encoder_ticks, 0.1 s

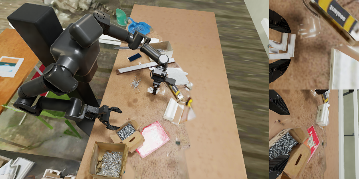R joints 58 -14 -2 -144 -11 23 -1, 275 -216 140, 82 14 -55, 15 -99 -3, 105. L joints -57 23 -60 -59 125 67 71, 467 135 81, 1 1 -100, -13 -99 -1, 74. Camera 448 -538 1126, -13 52 -85, 97 24 0
2710,1891,2021,411,1924,2315,2037,105,1395,2304,1362,1379,3475,2812,2857,74

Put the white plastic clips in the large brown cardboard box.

2710,1891,2021,411,1924,2315,2037,105,1443,2284,1381,1319,3535,2703,2955,33
